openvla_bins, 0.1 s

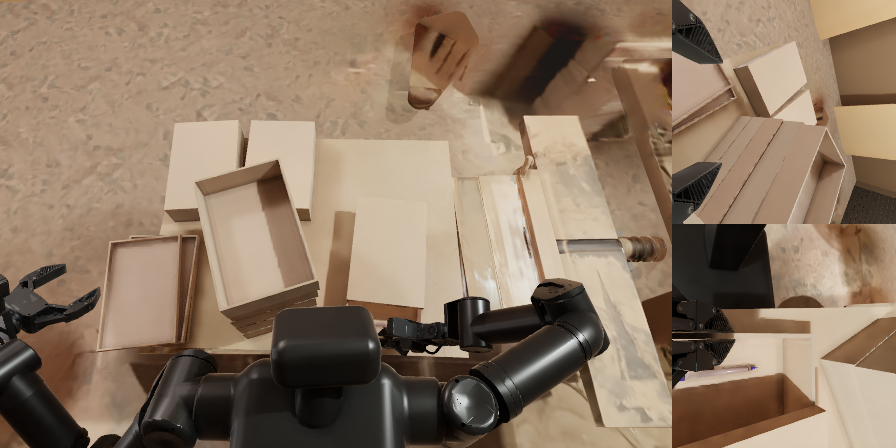R 137 347 1254, -56 26 79, 13 -91 40, 6. L -567 119 952, 43 -41 80, 86 45 -23, 103. Camera 1341, -1 -41 -91

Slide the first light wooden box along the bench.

129 132 126 128 128 128 0 128 128 128 128 128 128 255
